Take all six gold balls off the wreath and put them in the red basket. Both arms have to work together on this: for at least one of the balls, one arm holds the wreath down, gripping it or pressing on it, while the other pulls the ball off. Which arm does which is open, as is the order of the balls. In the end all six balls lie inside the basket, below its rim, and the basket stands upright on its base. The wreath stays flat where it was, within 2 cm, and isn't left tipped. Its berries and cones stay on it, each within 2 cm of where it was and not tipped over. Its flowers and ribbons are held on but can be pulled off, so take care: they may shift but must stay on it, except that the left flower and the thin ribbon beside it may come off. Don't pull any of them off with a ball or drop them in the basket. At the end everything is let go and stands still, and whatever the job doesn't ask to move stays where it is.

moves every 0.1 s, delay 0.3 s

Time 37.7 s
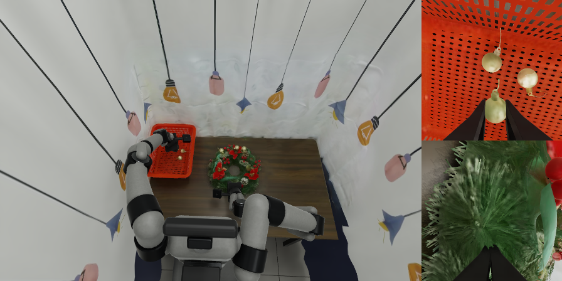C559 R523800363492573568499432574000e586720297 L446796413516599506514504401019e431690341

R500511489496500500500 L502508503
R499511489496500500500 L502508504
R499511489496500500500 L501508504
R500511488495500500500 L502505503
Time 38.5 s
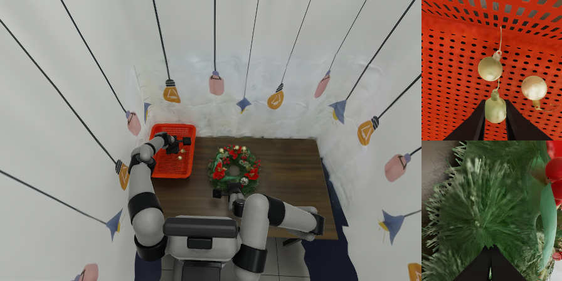C559 R523800363492573568499432574000e586720297 L446801413516599506514504401021e433695342

R500511489496500500500 L501500503
R501511489496500500500 L501500503
R500511489496500500500
R500511489496500500500
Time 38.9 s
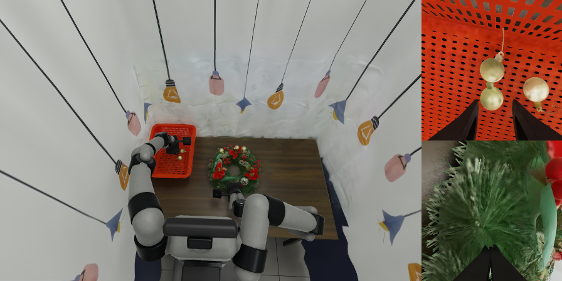C559 R523800363492573568499432574000e586720297 L446801414516598507514505401034e433695342

R500511489496500500500
R500511489496500500500
R500511489496500500500 L500486500
R500511489496500500500 L500472500
R499511489496500500500 L502453502
R499511489496500500500 L500442503
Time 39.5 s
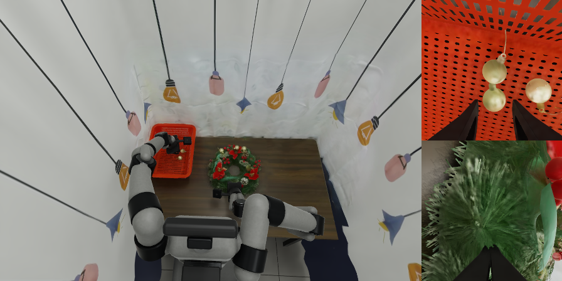C559 R523800363492573568499432574000e586720297 L447801414517598507513505401034e433692341

R500511489496500500500 L506451501501501501500
R501511488495500500500 L512465499501504501500
R500511488495500500500 L518480494502511502500
R499511489496500500500 L521487492503515502500
